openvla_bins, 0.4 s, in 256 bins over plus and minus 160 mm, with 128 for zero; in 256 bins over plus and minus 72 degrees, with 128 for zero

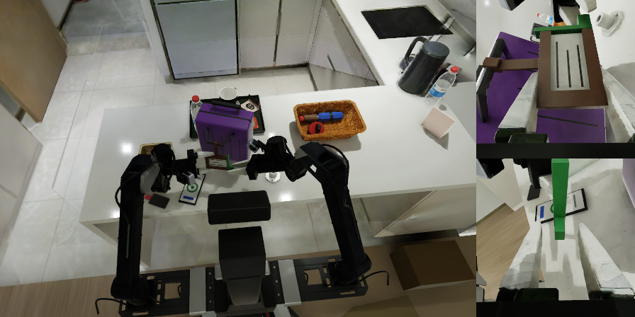R -20 38 1034, -93 10 35, 25 -53 81, 35. L -105 12 1042, 98 -14 13, 5 85 53, 58. Camera 1018, -2 -55 -83

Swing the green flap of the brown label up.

128 128 128 128 128 127 76 128 128 128 128 128 128 44
